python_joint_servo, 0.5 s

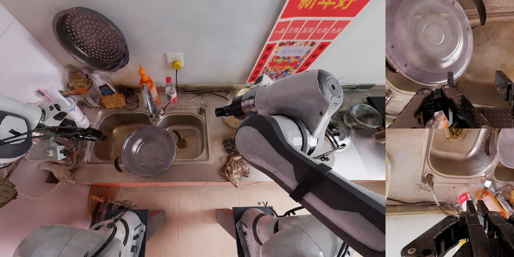R joints 21 -36 0 -155 21 146 -11, 417 -112 338, 36 37 -86, -30 91 27, 10. L joints -11 -35 34 -155 -2 124 21, 355 381 245, 10 -33 -94, 8 94 -32, 56. Camera 131 4 825, 42 -2 -91, -2 -100 2
right.servo_j([0.374, -0.630, -0.007, -2.713, 0.375, 2.554, -0.186])
right.gripper.move(0.010)
left.servo_j([-0.195, -0.610, 0.600, -2.705, -0.034, 2.171, 0.359])
left.gripper.move(0.056)

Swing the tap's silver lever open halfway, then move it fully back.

right.servo_j([0.491, -0.491, -0.034, -2.646, 0.485, 2.634, -0.255])
right.gripper.move(0.000)
left.servo_j([-0.269, -0.477, 0.706, -2.650, -0.108, 2.149, 0.464])
left.gripper.move(0.050)
